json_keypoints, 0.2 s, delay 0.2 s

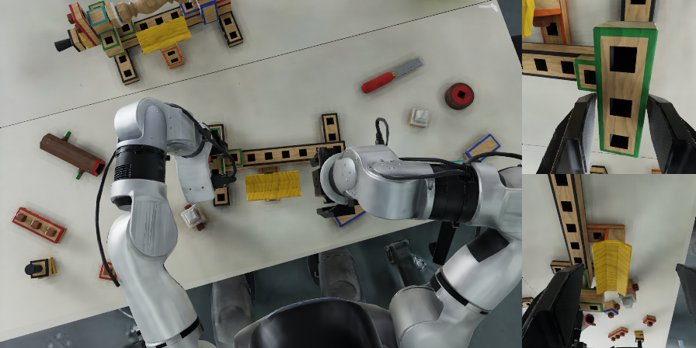R 219 -75 167, 7 20 -98, -99 10 -5, 64. L 318 78 93, -2 -22 -98, 12 97 -22, 35. Camera 146 32 834, 16 -4 -99, -22 -98 0
{"right": {"points": [210.4, -98.9, 284.8, 260.6, -79.8, 169.7, 177.5, -71.2, 165.3]}, "left": {"points": [320.8, 104.4, 210.3, 321.4, 104.7, 87.2, 314.9, 51.5, 99.3]}}

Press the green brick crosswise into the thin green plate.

{"right": {"points": [210.4, -98.8, 284.7, 260.4, -79.7, 169.6, 177.8, -71.2, 165.1]}, "left": {"points": [320.2, 103.8, 200.6, 317.5, 88.7, 81.2, 315.0, 69.3, 85.4]}}
